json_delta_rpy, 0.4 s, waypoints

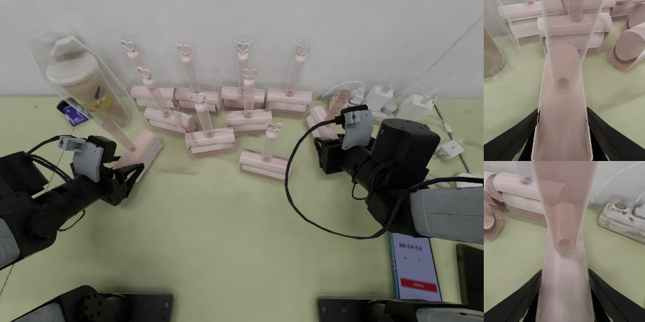R 357 -197 37, 81 20 -56, 23 -97 -1, 46. L 287 264 36, 77 -33 -55, -39 -92 1, 46. Camera 103 1 451, 43 1 -90, 2 -100 -1

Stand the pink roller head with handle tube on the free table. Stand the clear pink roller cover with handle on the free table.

{"right": {"position": {"x": -5.7, "y": -0.1, "z": 5.0}, "rotation": {"roll": 0.0, "pitch": 2.0, "yaw": 0.0}, "grip": 0.43}, "left": {"position": {"x": -3.7, "y": -2.8, "z": 0.9}, "rotation": {"roll": -1.6, "pitch": 1.4, "yaw": -0.4}, "grip": 0.44}}
